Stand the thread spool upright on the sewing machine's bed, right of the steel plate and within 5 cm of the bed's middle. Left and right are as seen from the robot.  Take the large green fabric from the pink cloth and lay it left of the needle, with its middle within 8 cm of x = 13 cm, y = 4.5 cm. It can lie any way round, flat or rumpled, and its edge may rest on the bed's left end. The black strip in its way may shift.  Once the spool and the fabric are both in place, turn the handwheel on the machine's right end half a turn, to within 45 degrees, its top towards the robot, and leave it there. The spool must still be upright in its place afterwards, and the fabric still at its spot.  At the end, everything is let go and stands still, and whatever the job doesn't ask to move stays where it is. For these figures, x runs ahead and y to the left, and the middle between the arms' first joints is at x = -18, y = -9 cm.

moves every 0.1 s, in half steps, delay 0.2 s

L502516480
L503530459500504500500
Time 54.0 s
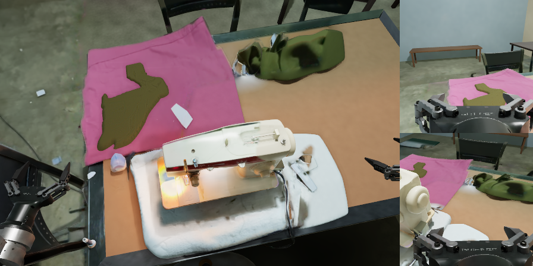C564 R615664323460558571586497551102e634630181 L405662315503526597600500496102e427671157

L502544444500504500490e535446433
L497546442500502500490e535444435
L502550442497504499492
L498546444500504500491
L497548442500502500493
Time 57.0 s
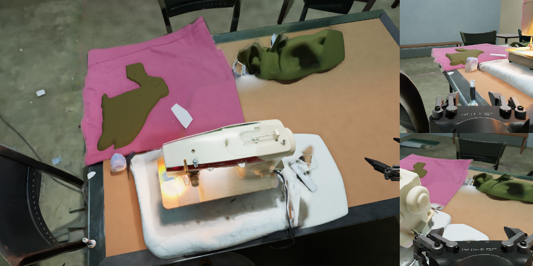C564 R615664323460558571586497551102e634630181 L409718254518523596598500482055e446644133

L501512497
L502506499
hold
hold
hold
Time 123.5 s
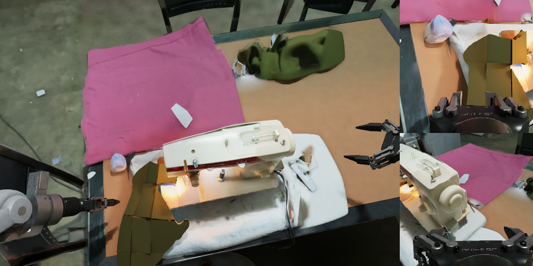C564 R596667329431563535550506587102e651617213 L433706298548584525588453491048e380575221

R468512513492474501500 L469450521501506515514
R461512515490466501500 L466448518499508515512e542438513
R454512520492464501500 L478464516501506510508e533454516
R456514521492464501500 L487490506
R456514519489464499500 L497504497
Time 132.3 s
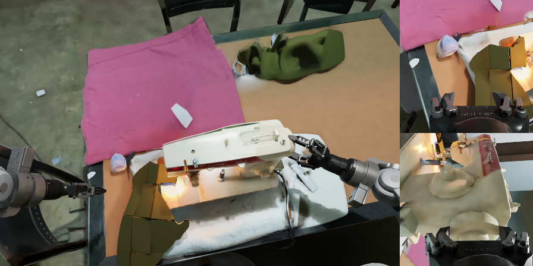C564 R559681335412502548497400498079e643650215 L426694303539589523592463485069e390559225

R500490500538500513500
R501488502538500513500
R501488502538500513500e493526536
R501488502538500513500e493522542
R500488500539498510500
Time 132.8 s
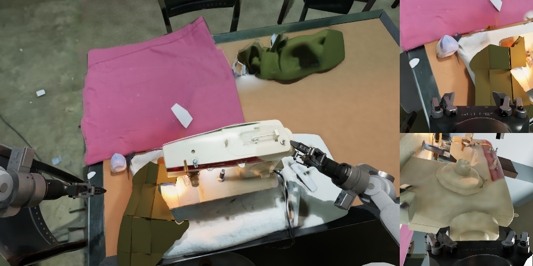C564 R559681335413481545504406467079e639659218 L426694303539589523592463485069e390559225

R500488500540498512500
R500488500540500512500
R502486499541500514500
R502486499542498513500
R502488499524498509500
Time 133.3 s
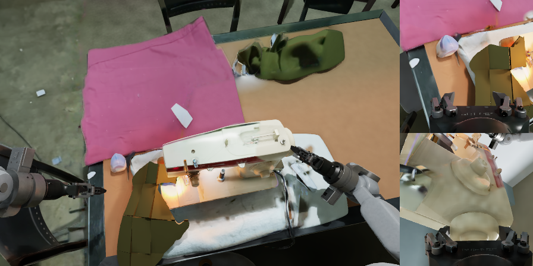C564 R559680334415461534510423437079e634668227 L426694303539589523592463485069e390559225

R501488502508498506500
R502488499
R502488499
R502488499
R502488499
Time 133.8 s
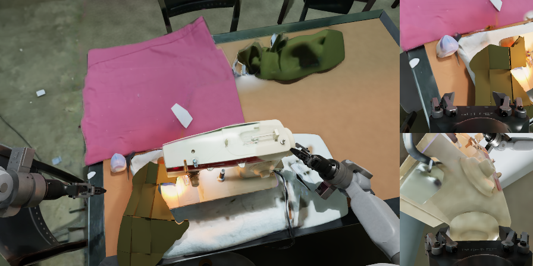C564 R559680334416454528513432428079e629674232 L426694303539589523592463485069e390559225

R502488499
R502490499
R502490499
R502490499
R502490499
R502490499501500502523
R500492500501500502523
R502498499500502500516
R503514503
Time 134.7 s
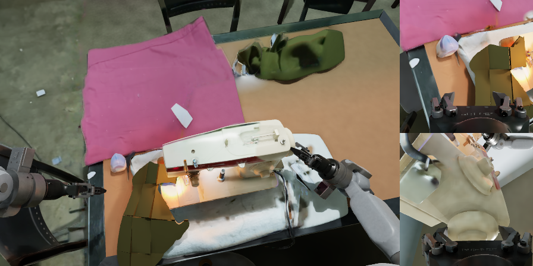C564 R559678334417452527515433427092e629674232 L426694303539589523592463485069e390559225

R498522501496500495500
R498518501
R498510501
R522502501491502499500
R546494499482502498500
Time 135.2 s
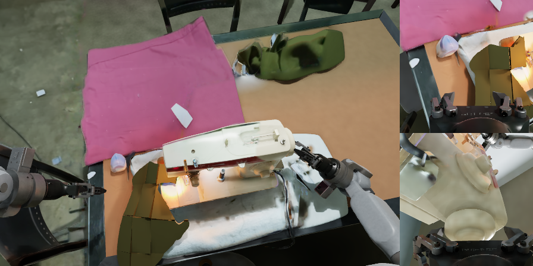C564 R559678334417452527514434427102e630673232 L426694303539589523592463485069e390559225

R562486496478500497500
R560480490477500495500
R533488493486500496500
R526486489486498496500
R530484488482500498500
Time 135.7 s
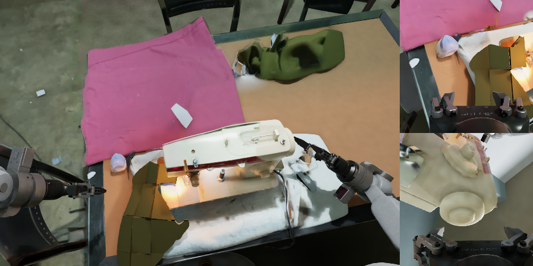C564 R571675334416459535512422439102e638663226 L426694303539589523592463485069e390559225

R532482487484500495500
R523488488486498496500
R516492492491498497500
R513494496492500496500
R513492494493500498500
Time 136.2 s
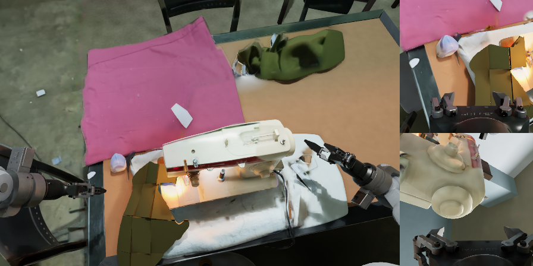C564 R577672332415465540511415449102e643653222 L426694303539589523592463485069e390559225

R511492494493500498500e516466499
R509494497493500498500e516466503
R507496496
R509496495496500499500
R509496497
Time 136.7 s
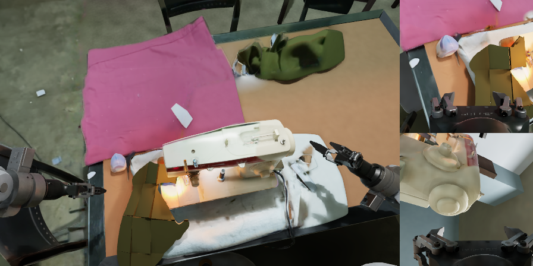C564 R580670331414469542509411455102e646646221 L426694303539589523592463485069e390559225

R508496497496500499500
R504496499e508480504
Re506484506
hold
hold
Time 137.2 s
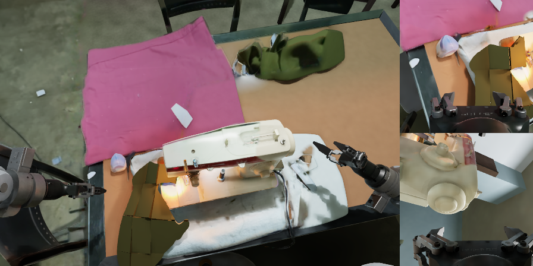C564 R582669330415470543509410457102e647643220 L426694303539589523592463485069e390559225

hold
hold
hold
hold
hold
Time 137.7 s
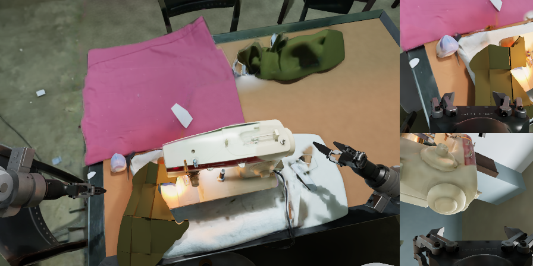C564 R582669330415471543509410457102e648642221 L426694303539589523592463485069e390559225

hold
hold
hold
hold
hold
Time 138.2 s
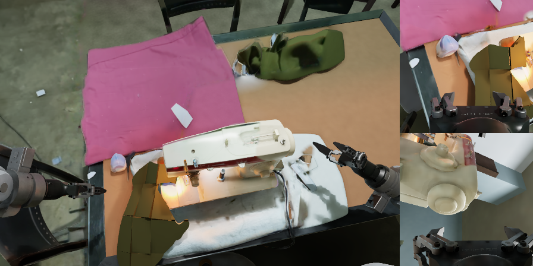C564 R582669330415471543509410457102e648642221 L426694303539589523592463485069e390559225

hold
hold
hold
hold
hold
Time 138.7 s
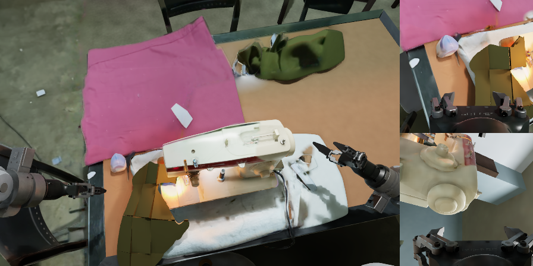C564 R582669330415471543509410457102e648642221 L426694303539589523592463485069e390559225

done
